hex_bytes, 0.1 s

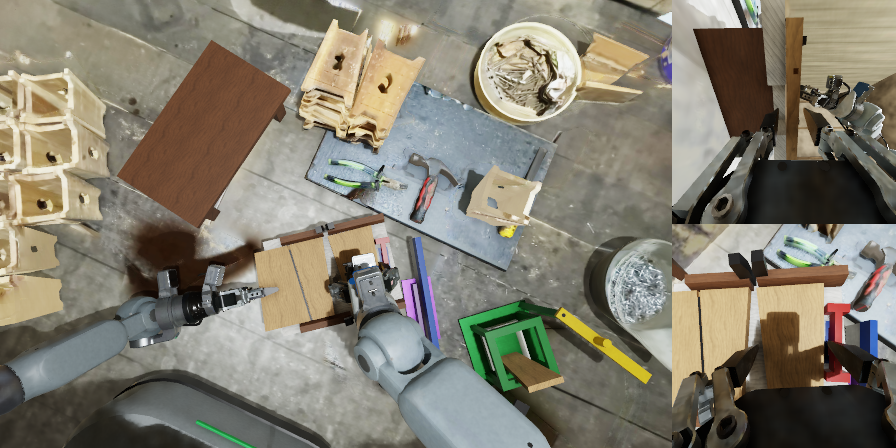R 50 870 -17, -9 93 36, 97 0 25, 95. L -133 878 -60, 98 -1 21, -1 -100 0, 35. Camera 1003, 0 100 9, 100 0 0

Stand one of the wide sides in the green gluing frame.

7FB7FB80D808806801756800800800800800800A4B
